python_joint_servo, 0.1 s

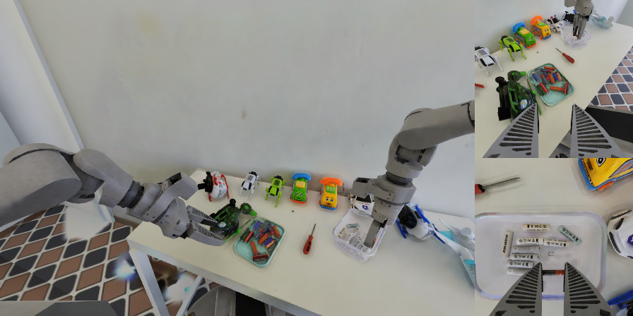R joints 37 -59 -150 -96 74 -53 26, 200 -410 19, 0 0 -100, 68 -73 0, 41. L joints 86 67 -3 -142 -44 61 -43, 140 95 133, 24 -62 -74, -93 -36 0, 60. Base. Camera -240 25 566, 89 1 -46, 0 -100 -2
right.servo_j([0.646, -1.026, -2.619, -1.675, 1.283, -0.920, 0.448])
right.gripper.move(0.041)
left.servo_j([1.494, 1.172, -0.058, -2.472, -0.772, 1.067, -0.749])
left.gripper.move(0.060)
base.move(0.000, 0.000, 0.000)

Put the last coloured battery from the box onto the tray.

right.servo_j([0.674, -1.030, -2.626, -1.686, 1.281, -0.933, 0.460])
right.gripper.move(0.035)
left.gripper.move(0.061)
